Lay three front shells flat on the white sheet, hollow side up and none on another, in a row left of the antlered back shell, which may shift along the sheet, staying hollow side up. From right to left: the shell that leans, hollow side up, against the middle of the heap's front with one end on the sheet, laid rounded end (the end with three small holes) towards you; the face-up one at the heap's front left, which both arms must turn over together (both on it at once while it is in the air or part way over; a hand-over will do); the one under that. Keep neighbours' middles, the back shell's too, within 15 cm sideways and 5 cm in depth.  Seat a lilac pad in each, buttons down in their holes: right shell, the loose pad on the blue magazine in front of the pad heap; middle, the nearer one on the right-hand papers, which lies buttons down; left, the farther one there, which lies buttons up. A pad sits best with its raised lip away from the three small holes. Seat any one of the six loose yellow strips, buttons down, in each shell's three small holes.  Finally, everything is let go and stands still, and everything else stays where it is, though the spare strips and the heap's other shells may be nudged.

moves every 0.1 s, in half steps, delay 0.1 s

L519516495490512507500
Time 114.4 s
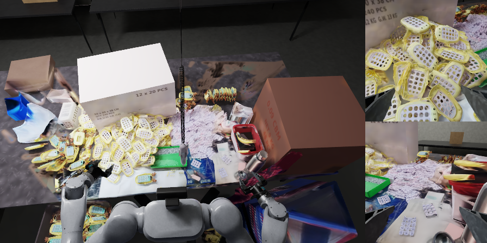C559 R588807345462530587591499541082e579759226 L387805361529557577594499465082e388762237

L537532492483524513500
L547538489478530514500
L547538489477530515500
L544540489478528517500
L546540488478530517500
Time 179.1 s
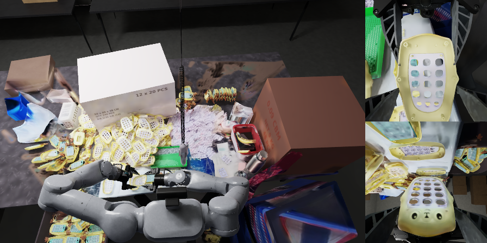C559 R437825340406534506494500400063e570782317 L430831340560580501496505400070e375717296

L500500500500500500488
L500500500500500500490
L500500500500500500494
L500500500500500500494
L500500500500500500494
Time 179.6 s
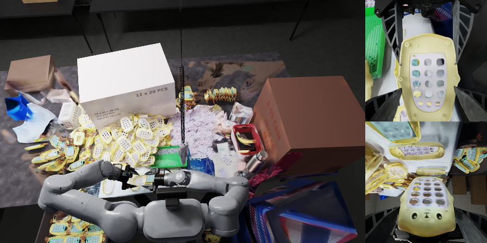C559 R437825340406534506494500400063e570782317 L430831340560580501496505400064e375717296

L500500500500500500504
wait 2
R500500500500500500515
R500500500500500500515
R500500500500500500510
hold
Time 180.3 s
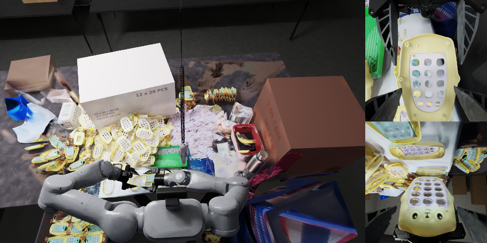C559 R437825340406534506494500400077e571782316 L430831340560580501496505400064e375717296

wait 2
R529488498
R556478495
R570476497
R573478497 L493500500498490504500
R575478496 L487502500496480508500
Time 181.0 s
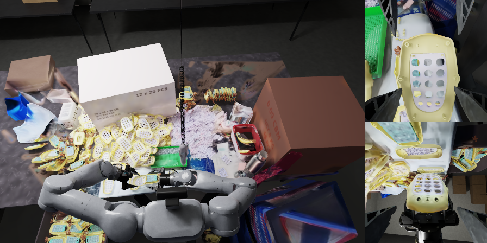C559 R447821340406534506494500400077e579778314 L429831340560580502497504400064e375717295

R575478496 L487502500496476508500
R545488496458516502494 L486502501496472508500
R516498498415530504494 L481502502496466511500
R501500494402534507488 L478502501494464512500
R499500498404536506488 L480502500493466510500
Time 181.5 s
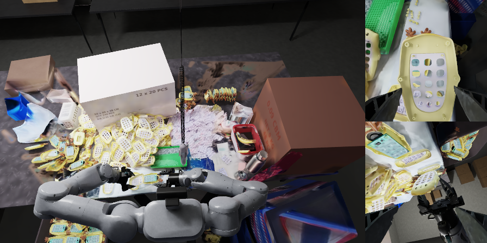C559 R458817339406534506480461410070e588773307 L424833340550586512523501403064e373716288

R499504498404536506489 L480504500493466510500
R496502495402536507494 L480504500493464510500e496502478
R499502496402536507500 L480504500493464510500e496504478
R499502496404534506500 L480506500492466509500
R498502497404534506500 L480506500492466509500
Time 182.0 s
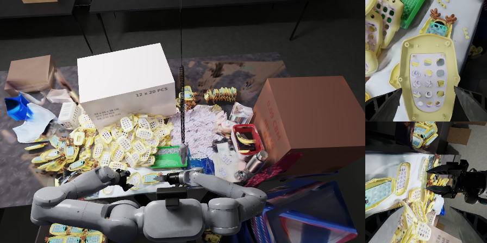C559 R458817339406535506465407487057e586779300 L418834340535592520553498415064e372716283

R498502497403536509500 L480508500492466509500
R499502498403536509500 L482508499490466507500
R499504498402536507500 L480508500490464507500
R499502498404536506500 L480508503490466507500
R498502497402536507500 L481510502489466506500
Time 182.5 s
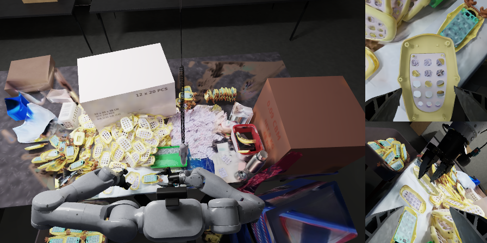C559 R458817339406534506481436575057e583785294 L412837340520596520578497437064e371719280

R498500497402536507500 L480512500489466506500
R498502497402536507500 L480514500489464506500
R498500497445520504500 L481514502488464504500
R498500497487504503500 L480516500487464500500e504486538
L472518496485468507500e506476551
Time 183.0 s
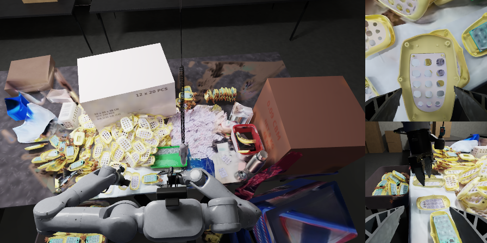C559 R458817339406535506506500600057e579789287 L407840340511598514594495467064e370728278

L474520495485466507500
L476518498486468505500
L473518498486466505500
L477532500490472503500
L481544502492480503500
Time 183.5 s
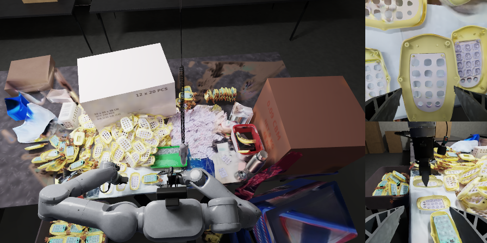C559 R458817339406534506506500600057e579789287 L401845340504600504600496498064e372724289

L489544496494490502500
L498538497
L500522497498500501514
L499506498498500501510
L498500501500500500505
